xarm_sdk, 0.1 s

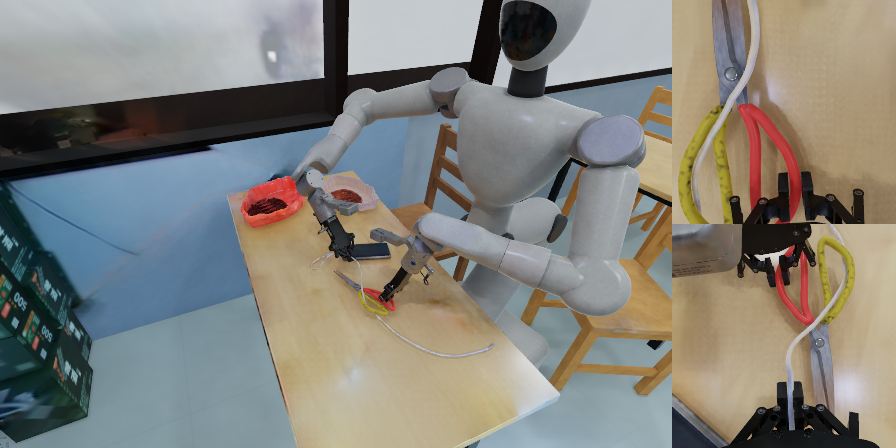R 391 -167 80, -14 70 -71, 98 19 0, 4. L 358 -20 24, 24 -24 -94, -96 -18 -20, 10. Camera 872 494 799, -44 -68 -59, -84 54 0
right.set_servo_cartesian([391.3, -166.9, 80.1, -179.9, -45.1, 101.0])
right.set_gripper_position(45)
left.set_servo_cartesian([358.3, -20.4, 24.4, -168.0, -16.0, -82.9])
left.set_gripper_position(123)

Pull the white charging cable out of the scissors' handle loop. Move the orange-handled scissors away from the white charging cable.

right.set_servo_cartesian([391.3, -181.5, 87.9, -180.3, -44.8, 99.2])
right.set_gripper_position(0)
left.set_servo_cartesian([368.5, -21.2, 25.6, -165.2, -16.8, -78.7])
left.set_gripper_position(0)
